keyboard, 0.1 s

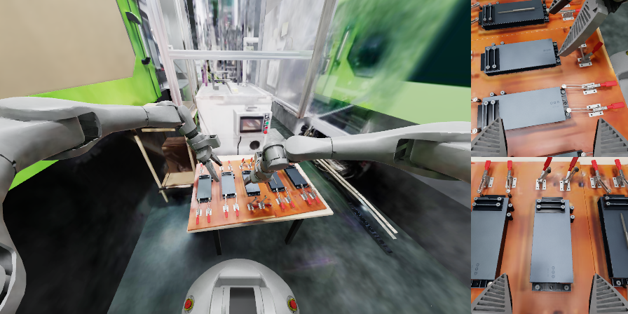R 110 544 514, -6 88 47, 99 0 14, 105. L -89 485 538, 42 91 -1, -3 0 -100, 115. Base. Camera 659, 0 58 81, 100 0 0

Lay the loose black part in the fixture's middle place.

R> d2 r4 s6
